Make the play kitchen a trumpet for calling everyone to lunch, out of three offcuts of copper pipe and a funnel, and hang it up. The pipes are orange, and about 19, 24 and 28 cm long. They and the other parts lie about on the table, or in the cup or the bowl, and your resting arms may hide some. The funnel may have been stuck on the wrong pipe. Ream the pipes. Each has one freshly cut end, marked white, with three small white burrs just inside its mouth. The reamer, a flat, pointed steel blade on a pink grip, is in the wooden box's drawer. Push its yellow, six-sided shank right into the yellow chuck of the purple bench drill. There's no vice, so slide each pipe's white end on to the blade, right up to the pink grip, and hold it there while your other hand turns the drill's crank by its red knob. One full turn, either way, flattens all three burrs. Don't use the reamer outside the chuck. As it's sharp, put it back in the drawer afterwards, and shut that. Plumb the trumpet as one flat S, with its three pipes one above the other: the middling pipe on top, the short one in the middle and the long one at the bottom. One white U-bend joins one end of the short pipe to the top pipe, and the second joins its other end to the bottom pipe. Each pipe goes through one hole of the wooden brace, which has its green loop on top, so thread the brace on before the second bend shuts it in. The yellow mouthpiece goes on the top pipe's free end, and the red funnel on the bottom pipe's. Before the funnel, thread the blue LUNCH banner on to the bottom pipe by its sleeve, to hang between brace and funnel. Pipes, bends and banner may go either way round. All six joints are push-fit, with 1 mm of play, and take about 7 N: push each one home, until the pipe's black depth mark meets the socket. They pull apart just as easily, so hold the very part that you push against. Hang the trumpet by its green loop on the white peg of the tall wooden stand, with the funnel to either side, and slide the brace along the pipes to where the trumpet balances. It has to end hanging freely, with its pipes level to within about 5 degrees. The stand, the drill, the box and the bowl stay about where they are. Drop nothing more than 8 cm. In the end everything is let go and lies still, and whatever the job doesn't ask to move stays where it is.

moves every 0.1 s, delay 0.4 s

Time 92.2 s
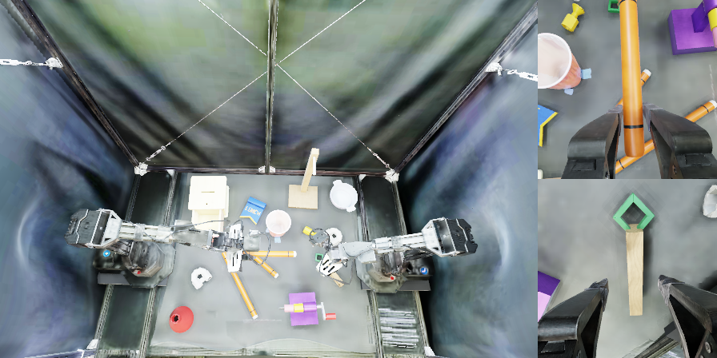C563 R566790304502600501579498561046 L495756307559581503502502400020

hold
R500509502
R501518504501499499500
R501525504
R502528504501499499500
R501524504
R500519503
R500510503
R501504502
R501501502
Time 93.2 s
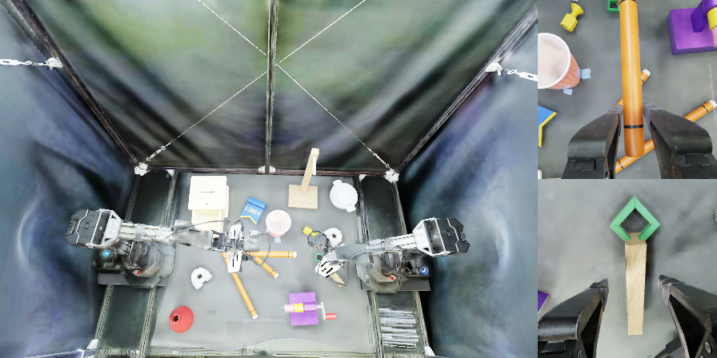C563 R566800305503600502577496563046 L495756307559581503502502400020

R501501502
R501500502
R501500502
R501500502
hold
